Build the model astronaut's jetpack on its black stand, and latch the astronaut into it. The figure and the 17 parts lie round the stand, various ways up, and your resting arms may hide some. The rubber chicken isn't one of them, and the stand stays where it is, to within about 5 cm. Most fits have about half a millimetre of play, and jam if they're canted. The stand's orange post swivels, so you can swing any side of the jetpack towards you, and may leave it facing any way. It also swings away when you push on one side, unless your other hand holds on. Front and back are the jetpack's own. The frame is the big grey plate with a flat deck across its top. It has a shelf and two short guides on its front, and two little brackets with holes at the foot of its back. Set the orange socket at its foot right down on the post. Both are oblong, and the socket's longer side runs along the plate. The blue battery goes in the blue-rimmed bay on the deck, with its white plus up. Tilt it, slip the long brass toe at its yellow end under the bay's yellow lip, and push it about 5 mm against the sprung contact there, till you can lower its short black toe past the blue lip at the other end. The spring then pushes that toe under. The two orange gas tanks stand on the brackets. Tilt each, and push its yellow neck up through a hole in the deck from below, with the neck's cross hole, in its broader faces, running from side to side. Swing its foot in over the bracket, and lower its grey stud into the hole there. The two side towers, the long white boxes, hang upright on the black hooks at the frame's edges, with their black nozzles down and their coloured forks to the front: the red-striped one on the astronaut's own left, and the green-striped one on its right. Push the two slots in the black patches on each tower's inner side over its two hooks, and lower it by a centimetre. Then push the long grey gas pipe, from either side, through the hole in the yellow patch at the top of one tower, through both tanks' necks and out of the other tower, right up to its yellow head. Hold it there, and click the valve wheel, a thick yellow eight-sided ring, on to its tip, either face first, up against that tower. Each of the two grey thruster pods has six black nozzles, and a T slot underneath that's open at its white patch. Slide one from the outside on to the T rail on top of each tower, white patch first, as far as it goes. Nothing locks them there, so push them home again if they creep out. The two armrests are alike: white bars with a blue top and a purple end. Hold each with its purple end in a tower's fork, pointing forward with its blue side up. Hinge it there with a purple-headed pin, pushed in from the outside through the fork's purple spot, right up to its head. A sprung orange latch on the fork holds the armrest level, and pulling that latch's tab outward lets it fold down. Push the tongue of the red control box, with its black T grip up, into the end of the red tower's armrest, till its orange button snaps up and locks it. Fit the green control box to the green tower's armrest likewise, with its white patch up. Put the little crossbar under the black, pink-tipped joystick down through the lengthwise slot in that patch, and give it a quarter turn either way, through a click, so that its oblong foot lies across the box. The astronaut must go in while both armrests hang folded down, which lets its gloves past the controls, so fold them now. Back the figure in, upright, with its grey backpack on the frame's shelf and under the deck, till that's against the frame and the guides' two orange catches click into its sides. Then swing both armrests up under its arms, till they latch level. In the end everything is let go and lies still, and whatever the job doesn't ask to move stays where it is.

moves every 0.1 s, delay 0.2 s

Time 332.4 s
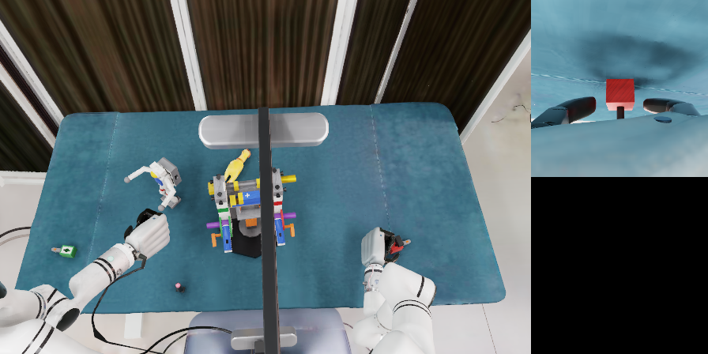C560 R593808362567571523468500595048e576731310 L423750356451563560586525544039e397654285

R502505501
R504506501
R504506501
R502504500
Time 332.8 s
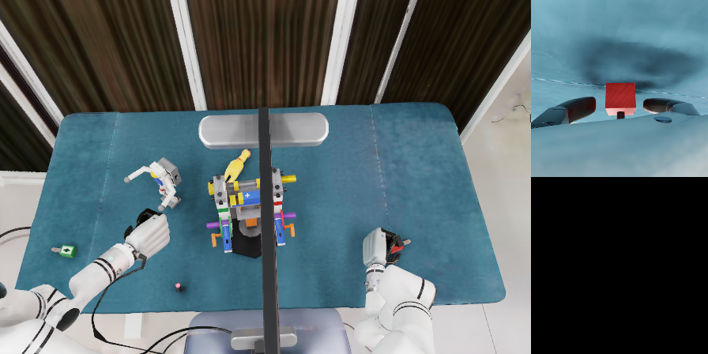C560 R595810363567571523468500595048e577732309 L423750356451563560586525544039e397654285

R499502500500500499460e504502496
R498501500500500499460e504501496
R498501500500500501472
R499501500500500501480
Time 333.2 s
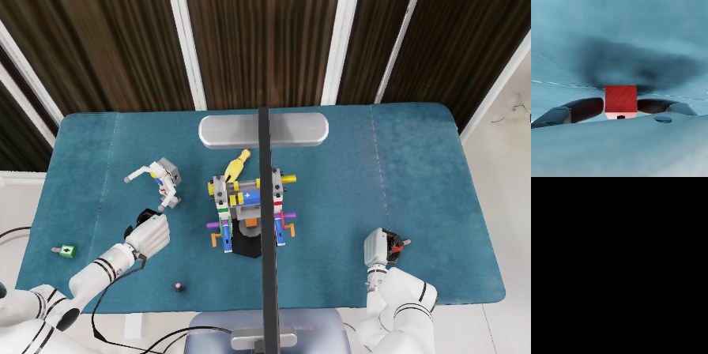C560 R596811363568570523468500595030e577733308 L423750356451563560586525544039e397654285

R499501500500500501480
R499501500499500500480
hold
hold
